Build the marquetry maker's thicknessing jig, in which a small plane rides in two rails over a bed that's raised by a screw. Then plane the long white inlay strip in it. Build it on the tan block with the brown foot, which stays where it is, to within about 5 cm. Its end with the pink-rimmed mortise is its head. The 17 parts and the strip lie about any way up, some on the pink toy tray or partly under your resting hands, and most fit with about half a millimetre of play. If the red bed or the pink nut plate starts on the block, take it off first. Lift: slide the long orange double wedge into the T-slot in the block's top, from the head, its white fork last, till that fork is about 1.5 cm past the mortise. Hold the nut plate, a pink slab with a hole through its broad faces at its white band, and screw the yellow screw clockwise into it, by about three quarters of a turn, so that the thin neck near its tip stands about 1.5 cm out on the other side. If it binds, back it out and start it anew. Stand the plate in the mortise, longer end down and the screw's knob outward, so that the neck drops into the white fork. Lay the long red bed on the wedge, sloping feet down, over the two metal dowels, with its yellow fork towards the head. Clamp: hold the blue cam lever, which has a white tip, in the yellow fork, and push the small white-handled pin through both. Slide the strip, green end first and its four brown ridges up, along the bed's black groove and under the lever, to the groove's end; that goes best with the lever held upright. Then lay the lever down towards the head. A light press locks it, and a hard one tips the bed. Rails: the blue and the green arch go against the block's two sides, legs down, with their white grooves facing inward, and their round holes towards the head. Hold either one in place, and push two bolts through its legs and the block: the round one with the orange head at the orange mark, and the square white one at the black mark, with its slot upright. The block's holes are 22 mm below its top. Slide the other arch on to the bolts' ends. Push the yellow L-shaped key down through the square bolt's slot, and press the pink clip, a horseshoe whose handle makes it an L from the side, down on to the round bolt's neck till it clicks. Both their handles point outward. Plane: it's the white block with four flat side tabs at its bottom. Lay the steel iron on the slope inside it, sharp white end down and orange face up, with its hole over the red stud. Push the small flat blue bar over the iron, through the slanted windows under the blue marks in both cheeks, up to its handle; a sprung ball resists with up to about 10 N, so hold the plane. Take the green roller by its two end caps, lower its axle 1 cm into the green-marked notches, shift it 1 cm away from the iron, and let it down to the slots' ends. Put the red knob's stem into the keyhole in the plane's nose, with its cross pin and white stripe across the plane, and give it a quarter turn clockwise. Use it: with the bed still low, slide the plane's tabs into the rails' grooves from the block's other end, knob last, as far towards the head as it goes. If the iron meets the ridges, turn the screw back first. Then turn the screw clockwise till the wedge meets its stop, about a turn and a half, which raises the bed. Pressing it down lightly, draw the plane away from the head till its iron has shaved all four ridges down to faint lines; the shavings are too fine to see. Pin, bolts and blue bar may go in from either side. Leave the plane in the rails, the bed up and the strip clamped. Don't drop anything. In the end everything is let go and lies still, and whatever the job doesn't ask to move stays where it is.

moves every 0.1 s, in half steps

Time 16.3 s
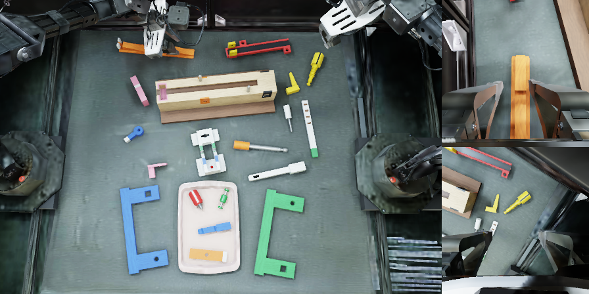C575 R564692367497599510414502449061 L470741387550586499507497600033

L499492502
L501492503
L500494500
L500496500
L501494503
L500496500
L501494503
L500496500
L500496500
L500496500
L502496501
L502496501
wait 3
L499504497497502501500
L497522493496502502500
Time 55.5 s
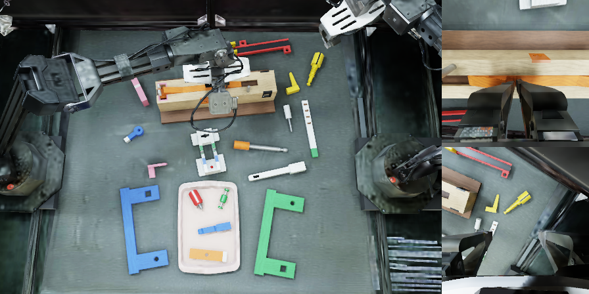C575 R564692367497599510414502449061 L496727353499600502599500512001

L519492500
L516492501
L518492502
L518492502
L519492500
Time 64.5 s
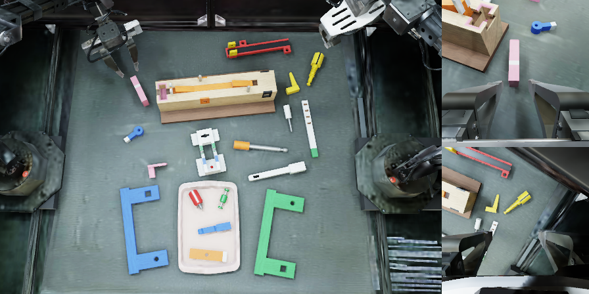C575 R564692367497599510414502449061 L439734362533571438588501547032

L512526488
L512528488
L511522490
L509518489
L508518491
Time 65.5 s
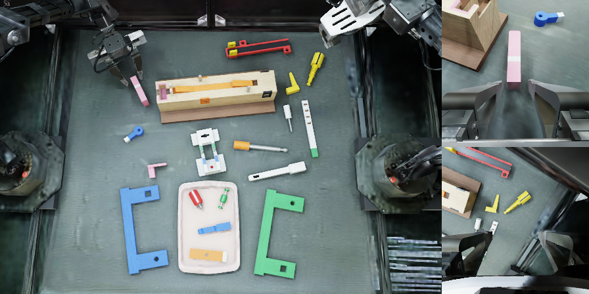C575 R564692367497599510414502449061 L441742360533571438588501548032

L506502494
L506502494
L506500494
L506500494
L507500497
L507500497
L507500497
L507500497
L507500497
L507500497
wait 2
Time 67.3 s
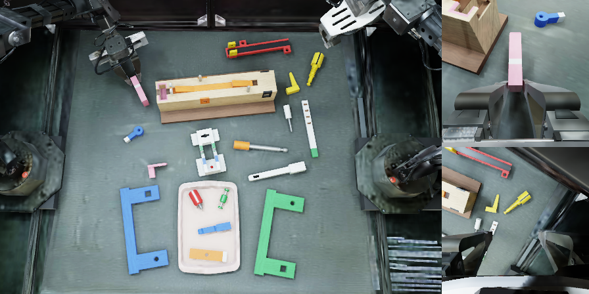C575 R564692367497599510414502449061 L441742359533571438589500546016

L497500501500500500485
L500500500500500500485
R501504506498486499481 L497478501
R503510511497472498481 L498456499
R502514515493464496490 L507430497504502498490
R498516518492462498500 L513414498510504495490
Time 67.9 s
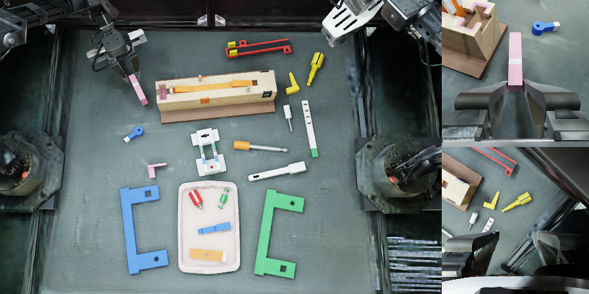C575 R564693368497600507424502434043 L442736358533571438589499546016

R499516516494464499500 L521410492517508492490
R498514515496468500500 L527410486521510489490
R499512513496474500500 L527416484521508489490
R499512513494472501500 L526422474520508491490
R499514513494468501500 L526422469521508489490
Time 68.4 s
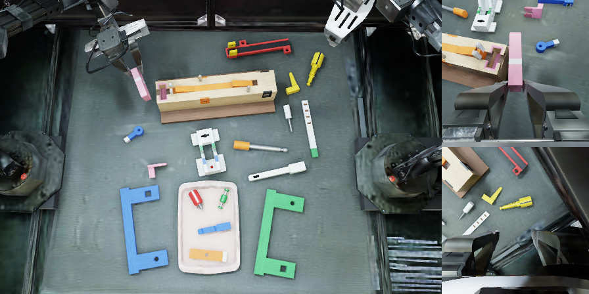C575 R564696371497600502444500417043 L448719355534577445592486538016

R498512511494474501500 L520438475517506492490
R498514511494472501500 L522440471519504488490
R499516513494466501500 L525438466522504488490
R498512511494476501500 L520450475518504490490
R500514512494476501500 L518460474514502492490
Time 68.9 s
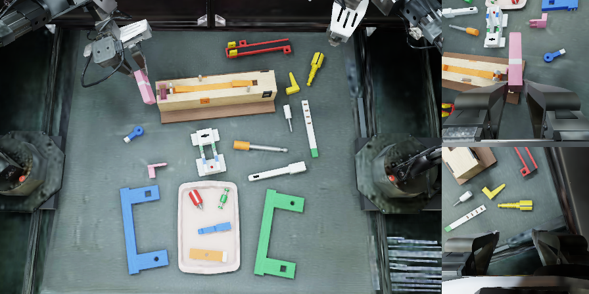C575 R565699373497600498464497407043 L453708348537581455592474529016

R499520513495468504500 L517464476514500490490
R498524515494460506500 L520464475514500490490
R498524515494460506500 L520468475514502490490
R499526516492460505500 L518472478512500491490
R499526513494460506500 L518474478512500491490
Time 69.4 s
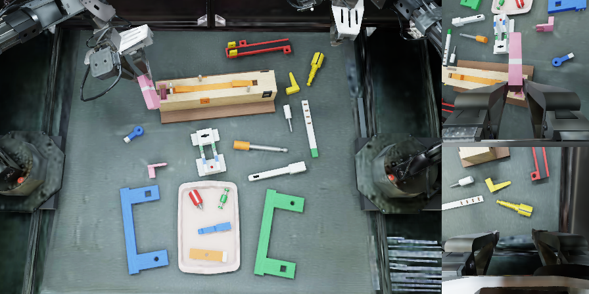C575 R565705376496600492495492400043 L457702343542582462591465524016

R499528513493460507500 L519478477514500490490
R499528513493460507500 L522478476514498490490
R499528513495460509500 L522480476514498490490
R500530512495462509500 L522482476514498490490
R498530511494462510500 L524484477515498488490
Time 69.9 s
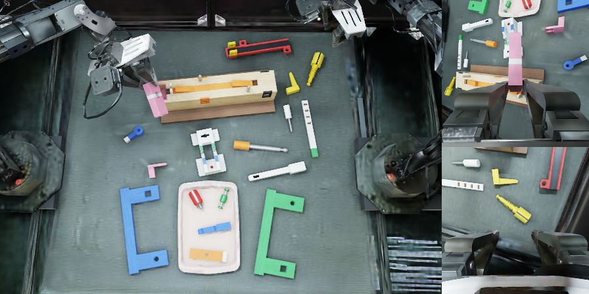C575 R565711379494599486528488405043 L461698337548583470588456518016

R500532512494462510500 L525484475514496485490
R501532510494460510500 L526486474514496485490
R501532510494460513500 L526490474514496485490
R502534508494462513500 L526492474515494483490
R502536508494462513500 L526492474515494483490
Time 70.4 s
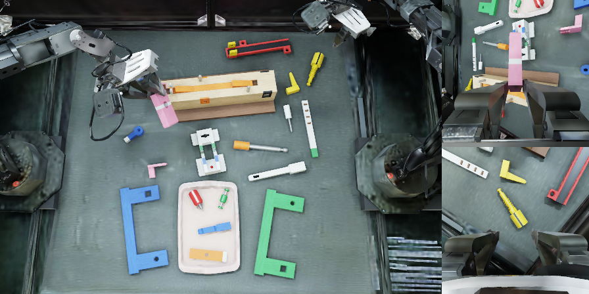C575 R566719381492598480559488420043 L467696331557580480582444512016

R501536506494462513500 L526492474515494483490
R501538506494462513500 L523494474515494483490
R501538506495462516500 L519494477513492482490
R501540506495462516500 L516494474512494484490
R504540505495464516500 L514490478510494483490
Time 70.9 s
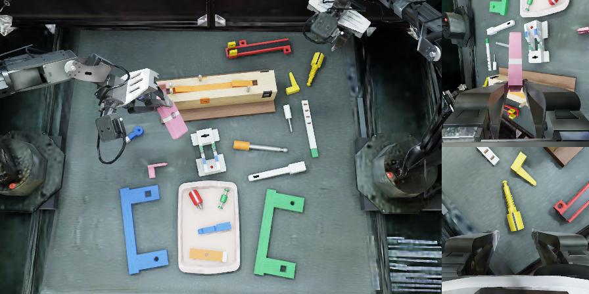C575 R566728382489596473582493443043 L471695325567574491574433506016

R505540503495464516500 L511492479509494485490
R503526499496478510500 L506494490506494490490
R501524498496480510500 L504494490505494491490
R501524498496480510500 L504492490504494490490
R502520497498484508500 L502494492504496490490
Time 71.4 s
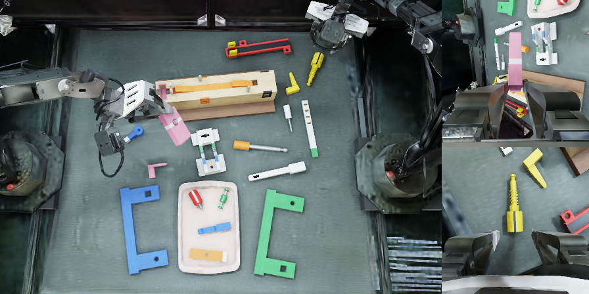C575 R567734383488594469592499461043 L472693321573568496568427503016

R502510497498494503500 L502492492504496490490
R501504498 L502492492505496491490
R500502496 L504492490505496491490
R501502494 L501492491504496490490
R500500496 L500492493502496492490
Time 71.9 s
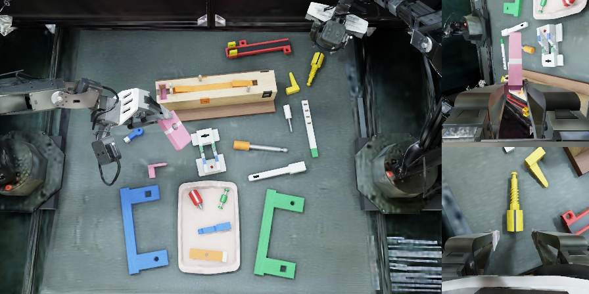C575 R567735383488594469593500462043 L472692318577564499564423500016

R500500496 L499490494502498492490
R500500496 L500496496
R500500496
R500500496 L502502504
R500500496 L504500505
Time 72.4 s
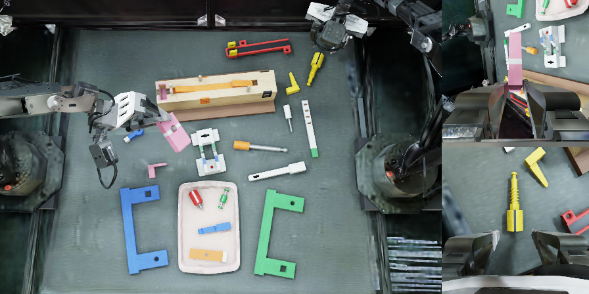C575 R567735383488594469593500462043 L471691317579562499562421499016

R500500496 L504500505
R500500496 L502500504
L502502504
L502500504
L502502504
L502502504
L502502504
L502502504
L502502504
R499514494 L502502504
R496524491499498502500 L502502504
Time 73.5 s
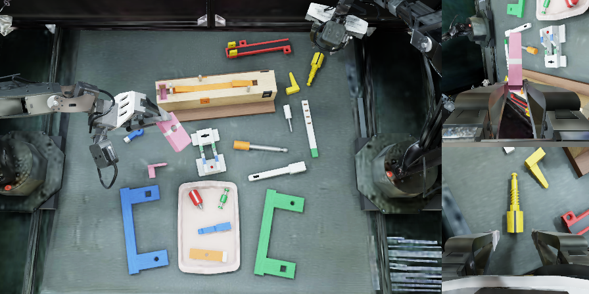C575 R567736383487594469593500463043 L472691317579561499561421499016

R497530489 L502502504
R496524491 L502502504
R496522491 L502502504
R495520492 L502502504
R495520492 L502502504
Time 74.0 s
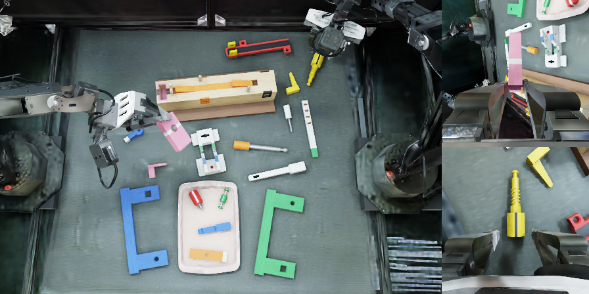C575 R567740382486594468593501463043 L472691317579561499561421499016

R498522492 L502502504
R496520491 L502502504
R495518492 L502502504
R494510494
R495506492
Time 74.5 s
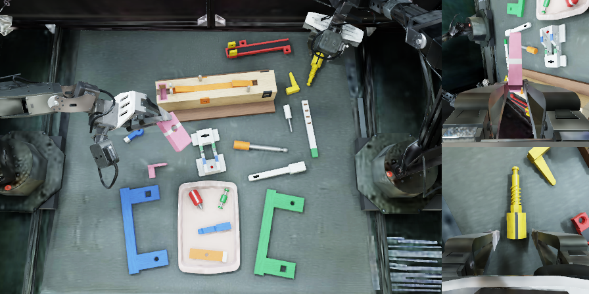C575 R567743382486594468593501462043 L472691317579561499561421500016

R495504492
R495504492
R494504494
R494504494
R496504495
R498502496
R496502495
R496502495
R496502495
R496502495
R496502495
R498502496
hold
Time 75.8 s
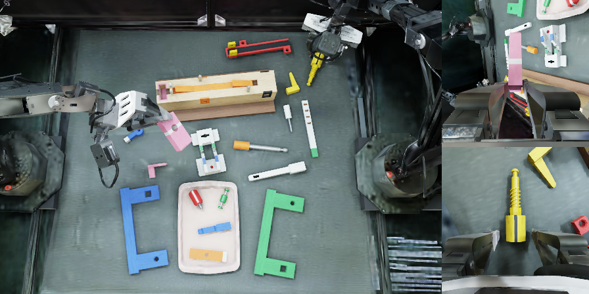C575 R566743381487594468593501463043 L472691317579561500561421500016

hold
hold
hold
R500500500498500499460
R500500500498500499460
R500498500500500500471
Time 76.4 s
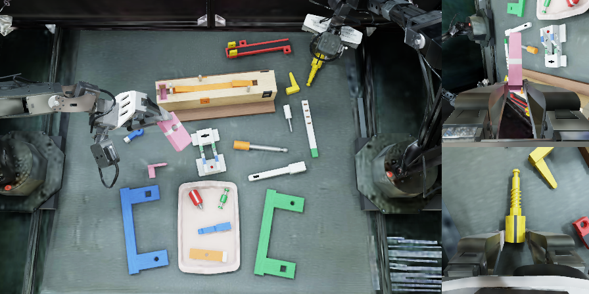C575 R566744380487594467593500463025 L472691317579561500561421500016

R499498502500500500475
R499498502500500500475
R499498502500500500475
R499476502
R499452502
R489442495506494487490
R479436489511490474490
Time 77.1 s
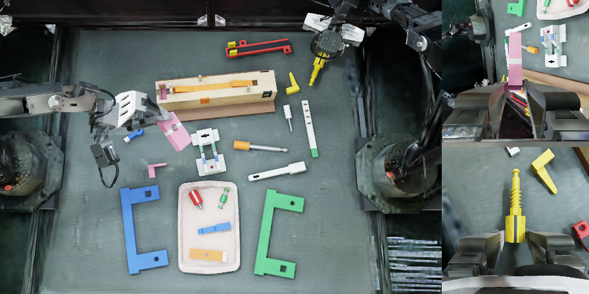C575 R566739378492594466593495464025 L472691317579561500561421500016

R467442482517486466490
R462446481522484464490
R462444489528486466490
R461440495533486469490
R459436498538488472490
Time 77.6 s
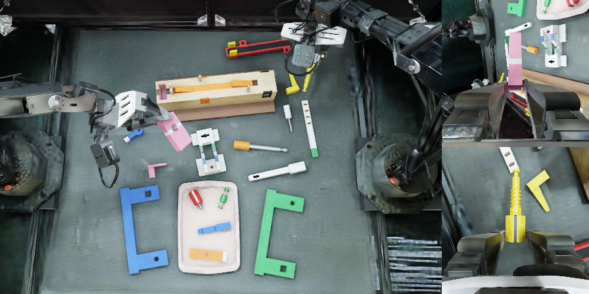C575 R558731373522596481592474471025 L472691317579561500561421500016

R456430499541488476490
R452424498545488481490
R451422500547490484490
R445420497548490490490
R445416497550492495490
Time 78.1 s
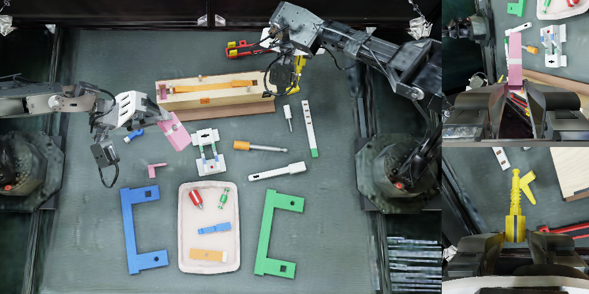C575 R548718370537592513590469468025 L472691317579561500561421500016

R442412495551492501490
R440412491550492503490
R439410488550492507490
R437410484550492510490
R435410479550492514490
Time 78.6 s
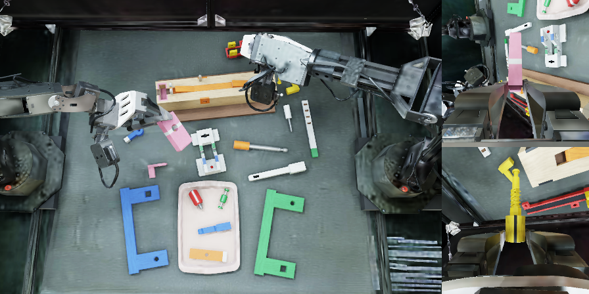C575 R535704366534582546592482464025 L472691317579561500561421500016

R435410476550490519490
R435410472547490522490
R436410467546490524490
R436414463544490527490
R435416457543488529490
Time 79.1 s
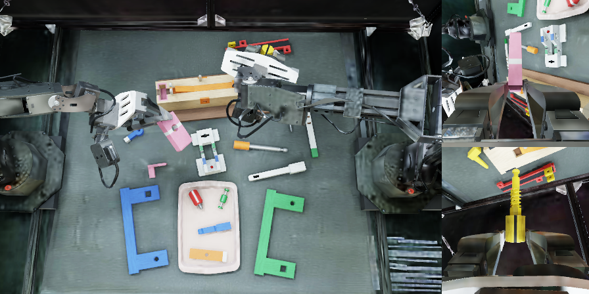C575 R522690357520566572595506469025 L472691317579561500561421500016

R437420454540486530490
R440426453536486529490
R455438466527490524490
R457442464526490526490
R454442457527488528490
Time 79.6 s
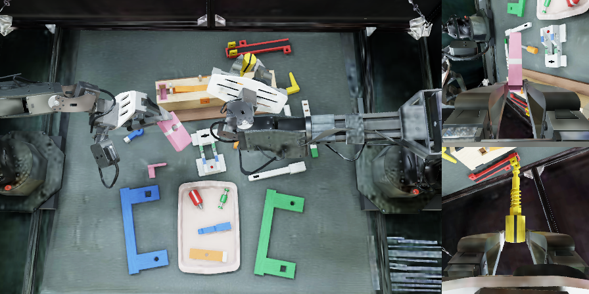C575 R511681347503551586595527481025 L472691317579561500561421500016

R457450459523488524490
R455454451522486525490
R453458447524486526490
R455464451523488524490
R455472444522484521490
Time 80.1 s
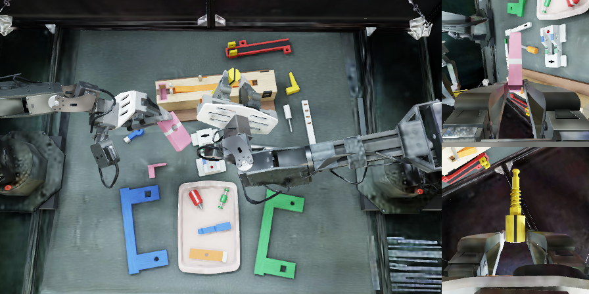C575 R502675335487537592590543496025 L472691317579561500561421500016

R452474440523484524490
R455478439521484523490
R459484442518484520490
R464486447516484517490
R471488456514486516490
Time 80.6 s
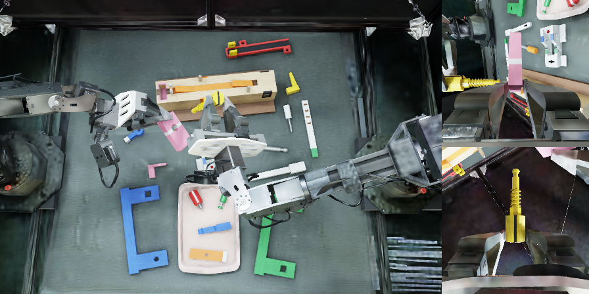C575 R494673322472524593583554511025 L472691317579561500561421500016

R475488461512488515490
R479490469512490512490
R482492475508492510490
R485492482506494509490
R487490483507494507490
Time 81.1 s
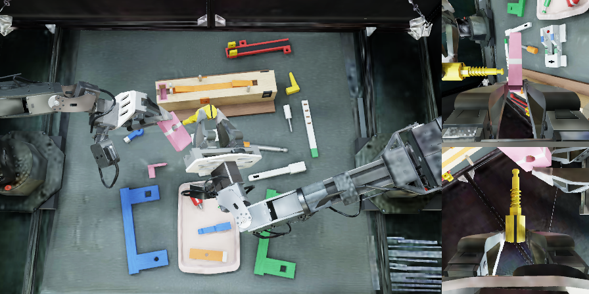C575 R491674316466518592580558519025 L472691317579561500561421500016

R487490483507494507490
R489492484506494509490
R489492484506494509490
R491490488506496506490
R493490493504498505490
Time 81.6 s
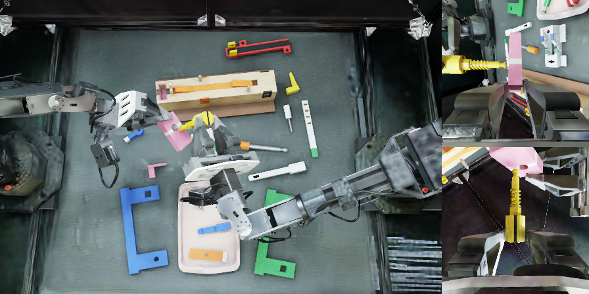C575 R490674313462515591578558522025 L472691317579561500561421500016

R495488497503498507490
R494486499503498507490
R497488498
R497488498
R497488498
R495488497
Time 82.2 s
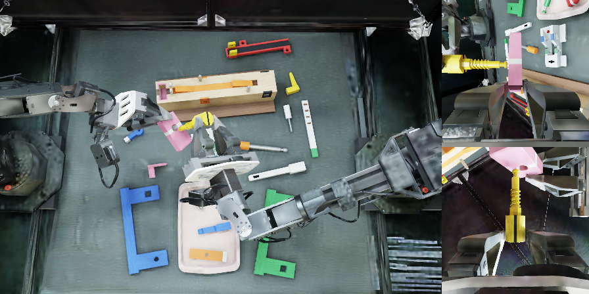C575 R490674313462514591578559523025 L472691317579561500561421500016

R495488497
R496490500
R496490500
R497492501
R496490500
R496490500
R497492501
R497492501
R496490500
R496490500
R497492501
R497492501
R496490500
R496490500
R497492501
R496490500
R496490500
R497492501
R496492500
R496490500
R496490500
R496492500
R496492500
R496492500
R496492500
R496492500
R497492501
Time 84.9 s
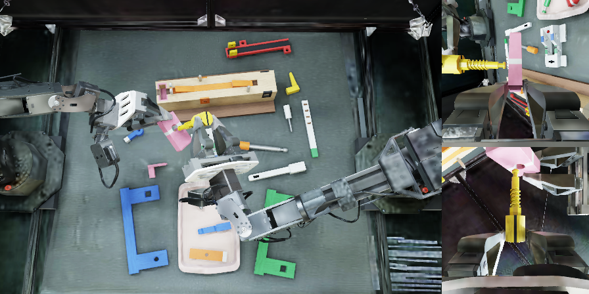C575 R489673313462513591577560524025 L472691317579561500561421500016

R498494499
R498496499
R498496499
R498496499
R498496499
R498496499
R498496499
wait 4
R497500505502500497490
R494500510503498495490
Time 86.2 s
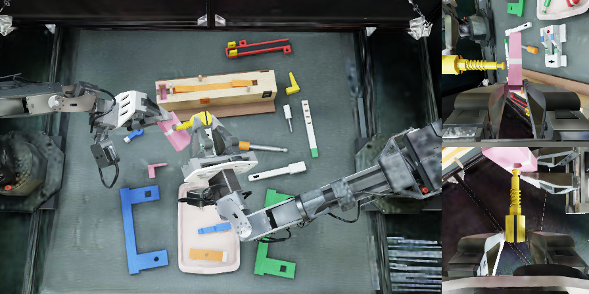C575 R489673313461512591576560525025 L472691317579561500561421500016

R491504511501498494490
R491506511502498492490
R494504513
R499502513
R500500512
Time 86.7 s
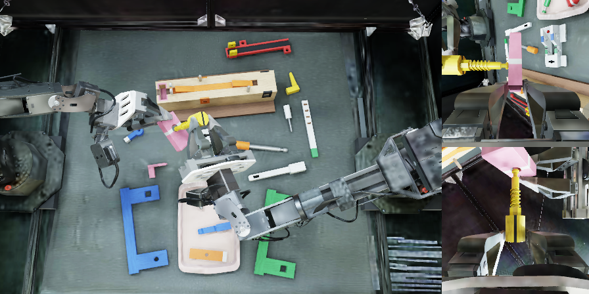C575 R487673313459512590577558527025 L472691317579561500561421500016

R501500510
R501500510
R501500510
R501500510
R501500510
R501500510
R501500510
R501500506
hold
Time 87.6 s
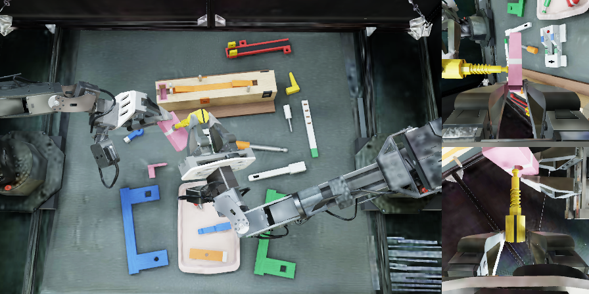C575 R487673314460513591578557526025 L472691317579561500561421500016

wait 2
R497502501
R496504500
R496508500
R494506501
R494506501
R494508501
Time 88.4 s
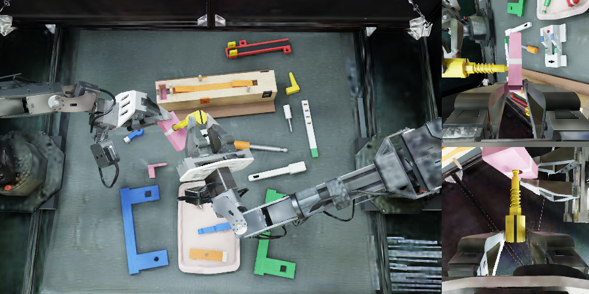C575 R486674314460512591578556527025 L472691317579561500561421500016

R498506503
R498502503
R500502504
R501502503
hold
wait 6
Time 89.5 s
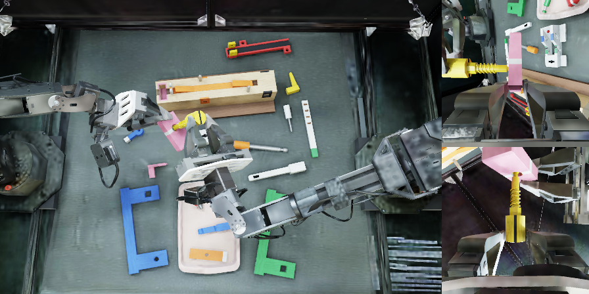C575 R486675314460512591578557527025 L472691317579561500561421500016

hold
R494508501
R491514504
R492512502
R492512502
R487518502
